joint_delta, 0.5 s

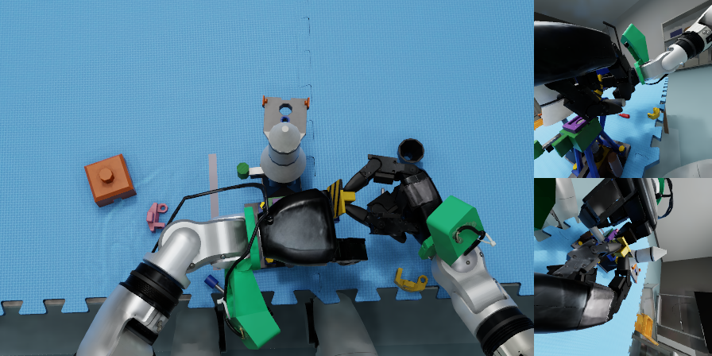R joints -18 -44 41 16 50 -17 -2, 312 -84 160, 5 100 4, 99 -5 10, 11, tips -2 72 132, -1 91 129, -43 38 56. L joints -45 22 -42 23 55 -48 9, 251 -65 125, 13 -43 -89, 21 89 -40, 14, tips 11 -76 131, 10 -93 131, -37 -38 67. Camera 79 29 1040, 29 -2 -96, -7 -100 0

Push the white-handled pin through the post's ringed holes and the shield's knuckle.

R500500499500500500498489t500500500i500501500m500500500 L470490501549503488510486t500501500i500499500
